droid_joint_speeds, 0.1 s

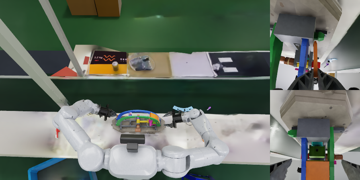R joints 119 23 -146 -78 -138 20 -70, 350 -220 109, 0 87 -50, -100 -1 0, 65. L joints -4 -45 62 -72 93 35 58, 388 160 117, -6 -87 -49, 99 1 -13, 4. Camera -124 -32 1317, 53 4 -85, 3 -100 -2

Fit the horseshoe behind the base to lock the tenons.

[0.00, 0.00, 0.00, 0.00, 0.00, 0.00, 0.00, 0.21, -0.01, -0.01, -0.01, 0.01, 0.00, -0.01, 0.01, 1.00]
